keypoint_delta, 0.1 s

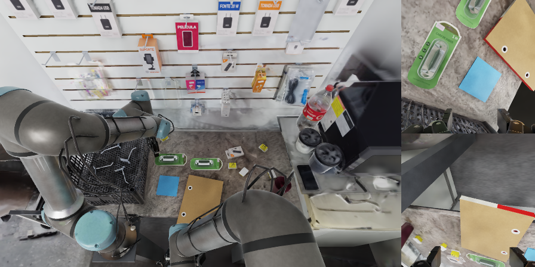R -38 984 110, 35 71 61, -93 32 17, 88. L -235 960 527, 8 92 -37, 46 -37 -81, 62. Camera 1162, 0 83 55, 100 0 0

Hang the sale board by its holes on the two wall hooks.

R547538443461465564472495500 L500500500498502504502498497
